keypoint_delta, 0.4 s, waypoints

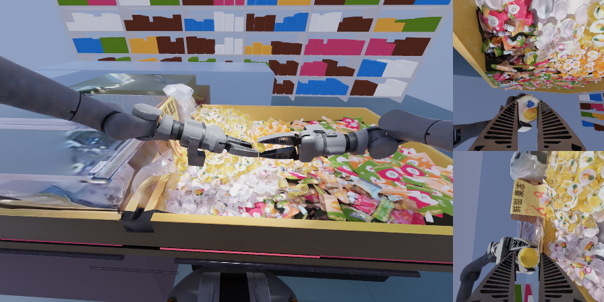R 119 320 512, -98 14 12, 15 98 10, 47. L 90 328 508, 91 36 18, -21 5 98, 38. Base. Camera 610, 0 55 84, 100 0 0

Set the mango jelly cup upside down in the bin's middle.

R500503499501511502499492500 L500500500501500495499501504 B500500500
